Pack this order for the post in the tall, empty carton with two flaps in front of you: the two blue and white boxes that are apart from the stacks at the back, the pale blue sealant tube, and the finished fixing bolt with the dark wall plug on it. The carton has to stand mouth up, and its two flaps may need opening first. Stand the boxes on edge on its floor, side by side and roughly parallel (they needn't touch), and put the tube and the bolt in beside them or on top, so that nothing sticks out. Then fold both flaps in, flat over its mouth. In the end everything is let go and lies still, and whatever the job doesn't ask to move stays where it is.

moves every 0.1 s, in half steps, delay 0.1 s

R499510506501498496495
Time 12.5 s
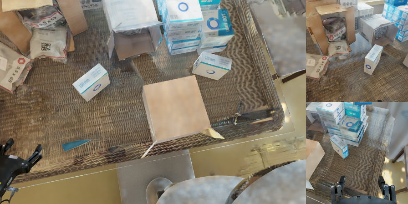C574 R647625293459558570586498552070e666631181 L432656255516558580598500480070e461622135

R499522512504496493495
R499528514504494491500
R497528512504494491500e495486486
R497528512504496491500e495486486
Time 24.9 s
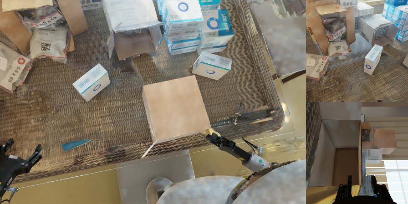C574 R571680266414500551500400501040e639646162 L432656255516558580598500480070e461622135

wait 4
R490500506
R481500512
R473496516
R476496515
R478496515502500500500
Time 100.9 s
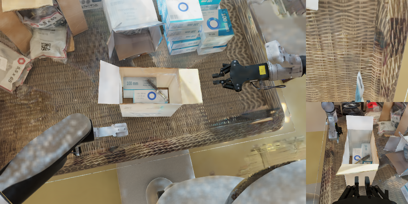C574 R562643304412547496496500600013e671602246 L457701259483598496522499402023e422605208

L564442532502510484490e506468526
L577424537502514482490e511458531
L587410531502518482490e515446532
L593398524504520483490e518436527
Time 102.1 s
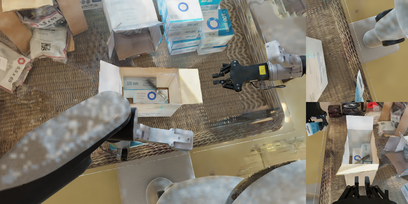C574 R562643304412547496496500600013e671602246 L503652253512599489489491401023e435573212

L517476481e513476487
L506490493e507490496
hold
hold
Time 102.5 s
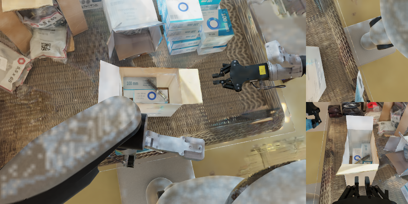C574 R562643304412547496496500600013e671602246 L505649251512599489488491401023e437568211

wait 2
L498500516501506502490e507492512
L496500559508514508490e525480535
L493502614517526514490e548466565
L496506653520538519490e571464591
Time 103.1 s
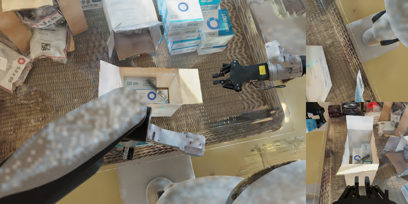C574 R562643304412547496496500600013e671602246 L504650266504600497473498404023e445565221

L506512670521546526490e589472608
L520518665518552527490e598486612
L533522644515552524490e595500601
L537522612509542521490e581510581
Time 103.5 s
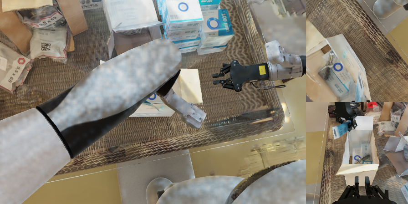C574 R562643304412547496496500600013e671602246 L507652295489599510444502417023e458561236

L529518567505526514490e555510552
L516510527501510504490e523506522
L504502509
L501498504
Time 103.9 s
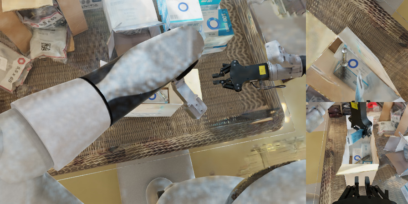C574 R562643304412547496496500600013e671602246 L510655303484598513435500424023e467563244

hold
hold
L501510504
L501524504
L500530502
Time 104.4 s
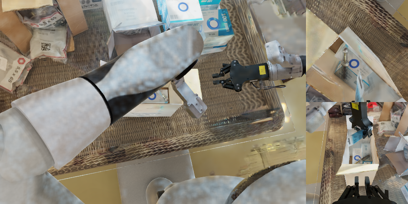C574 R562643304412547496496500600013e671602246 L511656304485598514435501424023e467563245

L498532500e519494505
L498532501e522492503
L494528501
L496530501
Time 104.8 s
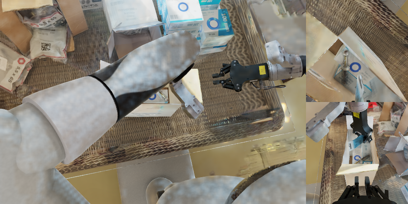C574 R562643304412547496496500600013e671602246 L511662305485598514435501424023e470563247

L498532500
L498530500
L498530501
L498532501
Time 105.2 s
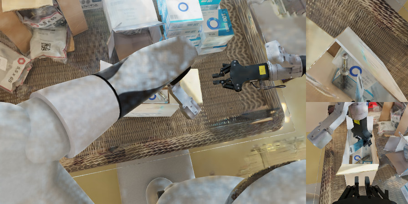C574 R562643304412547496496500600013e671602246 L511668305485598514435501424023e470565249

L498532501
L498532501
L498532501
L498530501e489526518
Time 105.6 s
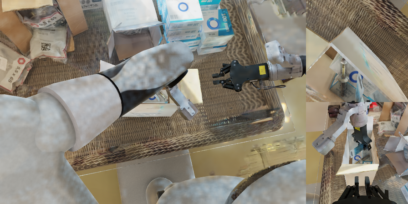C574 R562643304412547496496500600013e671602246 L511674305485598513435500424023e470568252

L497530503e488530518
L500524502
L500518502
L499508504
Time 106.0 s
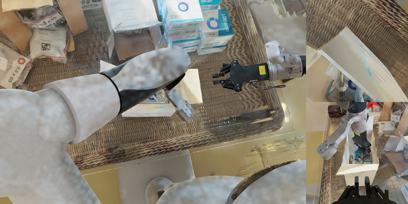C574 R562643304412547496496500600013e671602246 L511679306485598513435500424023e470572254

L498504501
L498502501500500500514
L498502501500500500509
L498502500500500500505
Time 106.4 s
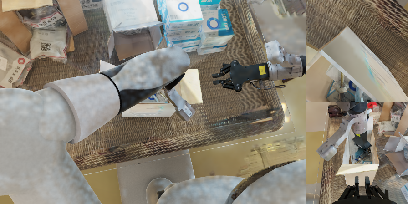C574 R562643304412547496496500600013e671602246 L511679306485598513435500424032e470572254

hold
hold
hold
L498488500
L498476500
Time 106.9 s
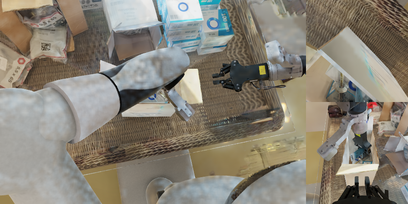C574 R562643304412547496496500600013e671602246 L510678306485598513435500424032e469572254

L500468500
L504474499
L504474499
L505470497
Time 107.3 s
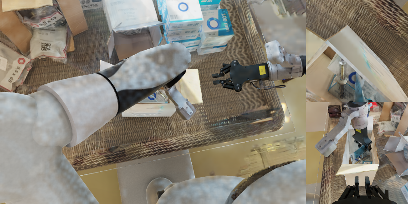C574 R562643304412547496496500600013e671602246 L510674306484598513435500424032e469570252

L505466497
L503474497
L503474495
L505470495
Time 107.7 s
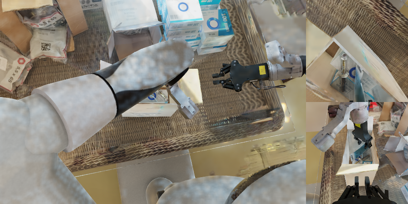C574 R562643304412547496496500600013e671602246 L510668305484598513435500424032e468567250

L505466497
L505474497
L504474499
L503470497e511476482
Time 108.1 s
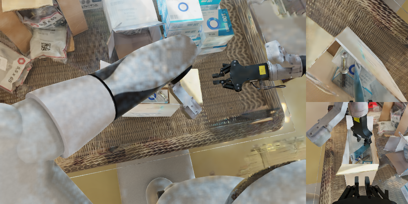C574 R562643304412547496496500600013e671602246 L511663304485598513435500424032e469564247

L503466497e513474480
L500472502
L502486500
L502496500
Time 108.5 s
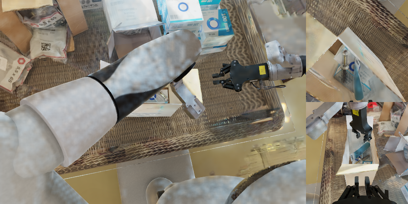C574 R562643304412547496496500600013e671602246 L511659304485598513435500424032e469562245

hold
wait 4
L498494500500498498500e495500497
L487488501500490492500e474502488
L470478503499480479500e446510477
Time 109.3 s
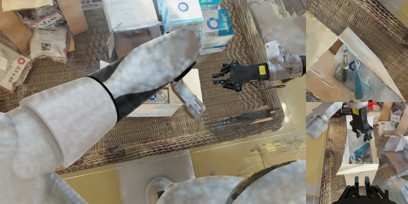C574 R562643304412547496496500600013e671602246 L510658304487598513437501423032e466563243

L455468506499470469500e421518462
L441462506499464463500e405528450
L433462504498460458500e399538441
L430462502499458452500e398548430
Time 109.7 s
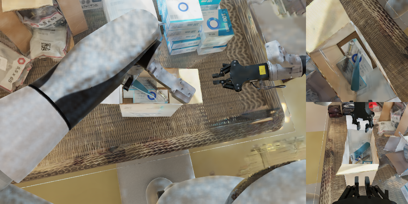C574 R562643304412547496496500600013e671602246 L499650305513599511462515409032e448569233

L429464497500460451500e403558423
L432468494499462452500e416562422
L438472491498466456500e431562428
L447478491499470463500e446558435
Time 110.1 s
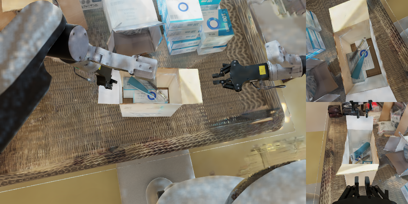C574 R562643304412547496496500600013e671602246 L488644303537591515489521403032e434578221

L459484492501478469500e461548447
L475490494500486482500e477530466
L488498497500494492500e491512486
hold
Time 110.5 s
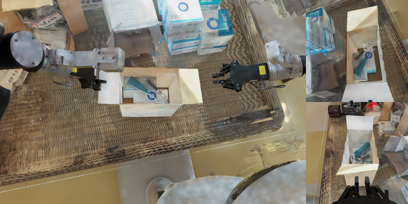C574 R562643304412547496496500600013e671602246 L482642302548585520502522402032e428585214

hold
hold
hold
L473504500501490494500e491512479
L430512493502476484500e478538447
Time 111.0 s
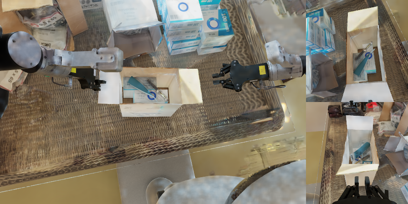C574 R562643304412547496496500600013e671602246 L481642302549585522505522403032e427587211

L422516490501472480500e475546441
L456510494501484488500e488528466
L490500498
hold
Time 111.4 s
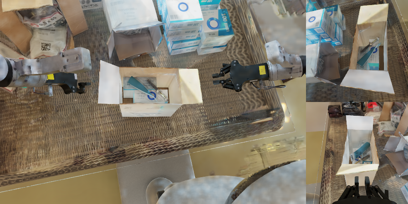C574 R562643304412547496496500600013e671602246 L471644301553580528518522404032e425591205

hold
hold
R500500500500500500487 L502512500500500500469
R500500500500500500487 L506524499500500500469
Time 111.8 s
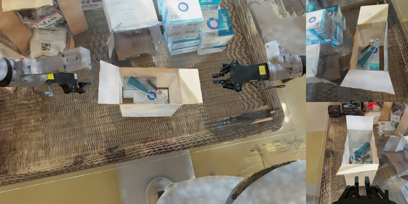C574 R562643304412547496496500600007e671602246 L471644301553580529518522404020e424592205

R500500500500500500494 L507532498498502500481
L507532498e493528504
R496512499e503522503 L507532498e493532504
R494522499e501524506 L511532497
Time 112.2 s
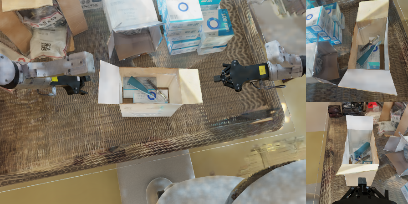C574 R561643304412547497496498600000e671602246 L472650301553580528518522404000e424594205

R493534496 L511532498
R493532496 L509530498
R493526496 L517524498
R495524497 L525516498
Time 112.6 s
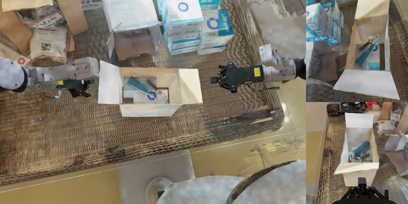C574 R560648304411546497496499600000e671605248 L474655302553580528518522404000e423597206

R495520497 L532512497e498510508
R495518497e499512504 L527510498e498512508
R495518497e499514504 L525496500
R497518497 L521484499
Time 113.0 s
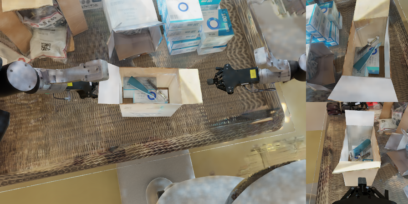C574 R559651304412547497496499600000e671606249 L479657301553580528518521404000e423598207

R497518497 L523476499
R494516499 L522476501
R484514496 L527478500
R478514497 L529480501
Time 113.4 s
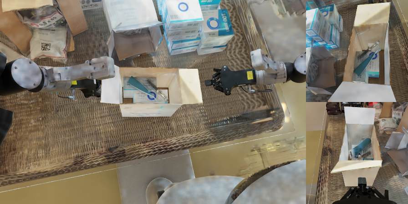C574 R557654304412547497497499600000e670606251 L483652301554580528518521404000e424596208

R473512493 L529482501
R473512493 L529482501
R475500494 L529486501
R477488494 L531490501
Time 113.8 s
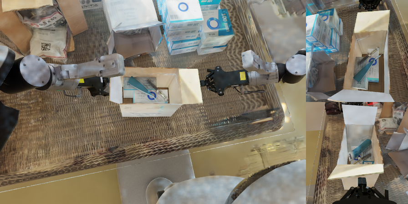C574 R553655304412547497496500600000e668605253 L488649302554580528518521404000e424594210

R476480496 L531494499
R474478496 L533494500
R482484498 L523496499
R480488497 L523500499
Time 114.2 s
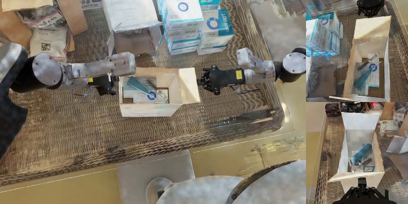C574 R549651303412547497496500600000e667603256 L493648302554580528518521404000e425593212

R476488498 L527504500
R470488495 L532506497
R470488495500498498500 L532508497
R478492497 L523506497
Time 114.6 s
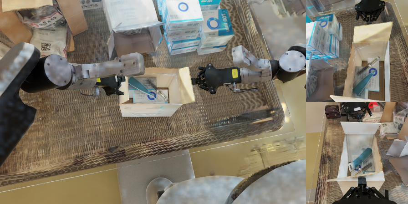C574 R544649303412547497496500600000e664601258 L498649302554580528518522404000e426592214

R478496499 L521508499
R473502500 L523512499
R470504497500500498500 L527516498
R470504497 L528518496
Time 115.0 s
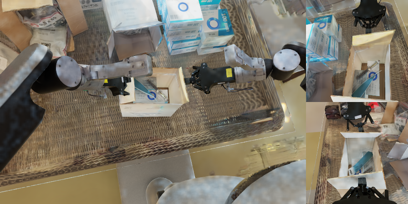C574 R538649303412548497496499600000e661599262 L502652303554580528518522404000e427591217

R479504495 L521512497
R479510495 L517514496
R476514498499500498500 L515516497
R472516495 L517522498
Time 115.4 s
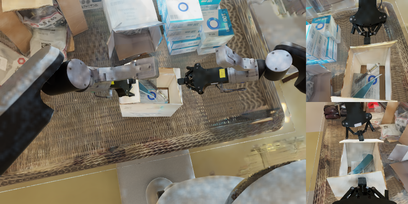C574 R535650303413548497496500600000e659599265 L505654302554580528518522404000e427591218

R474516498 L517522498
R482512498 L514516495
R484514498 L509512496
R482520498500500498500 L507510498
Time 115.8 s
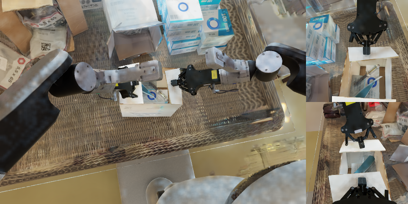C574 R531653303413549497496500600000e655598268 L507657303553580528518522404000e428592220

R480526497 L507512498
R484520496 L505510497
R490518498 L505514495
R494518499 L507516496
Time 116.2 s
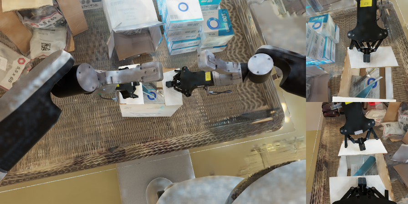C574 R528656302413550497496500600000e653598270 L507658303554580528518522404000e428592221

R496514499 L505514495
R498508500 L503506497
R500492500498500500514 L502492499500500502514
R500480500498500500506 L502478499500500502506
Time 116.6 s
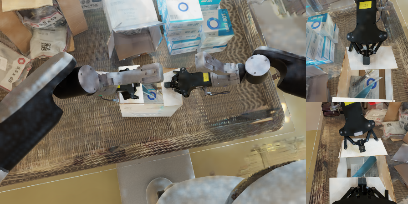C574 R527657302413550497496500600001e653598271 L508659302553580528519521404002e428592221

R500470500 L502470499
R502470500 L502472500
R506472499502498500515 L498472500500502500515
R508472500502498500516 L497470497500502500516
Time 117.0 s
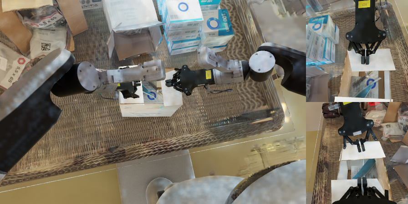C574 R528652302414550496496500600006e654597270 L508654302553580527517521404007e428590220

R510470500500500500512 L494468499502500500511
R511474498 L494470501
R513474499502500500526 L492472498500500498526
R515474499502500500526 L490470498500500498526
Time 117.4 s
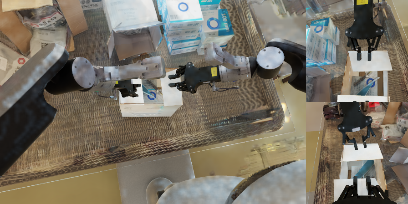C574 R531647303414550497496500600025e656596267 L506649301553580527517521404026e428589218

R516472500500498500518 L490468498502498500517
R515476499 L492472498
R514476503500500500526 L493472496500500500527
R516476502502502500526 L491472494500500500527
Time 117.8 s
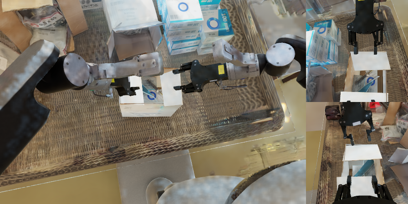C574 R534643302414551496495501600051e658595264 L505644300553580527517521404051e427589216

R518474502501500502518 L488470497502500500518
R516476500 L490472498502500500504
R510486502 L494484501
R503494503 L498494501
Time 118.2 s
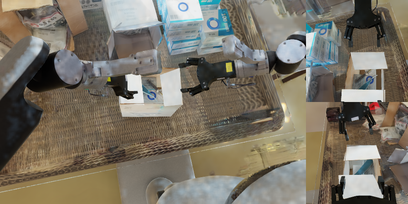C574 R537639303413550496496500600068e660595262 L503639299553580528518522404069e427588214

hold
hold
hold
hold
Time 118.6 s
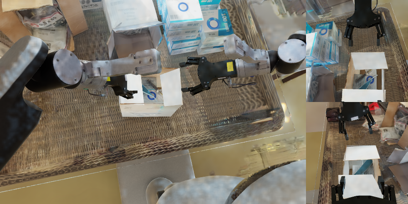C574 R537639303413550496496500600068e660595262 L503639299553580528518522404069e427588214

hold
hold
hold
hold
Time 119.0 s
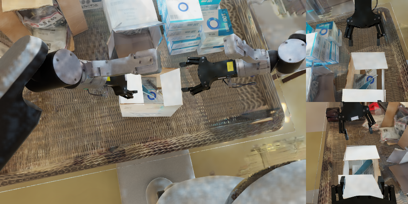C574 R537639303413550496495500600068e660595262 L503639300553580528518522404069e427588214

hold
hold
hold
hold
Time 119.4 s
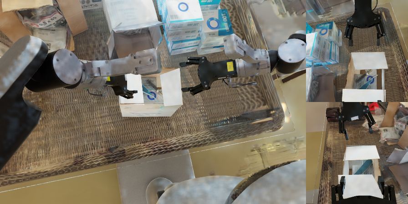C574 R537639303413550496495500600068e660595262 L503639300553580528518522404069e427588214

done
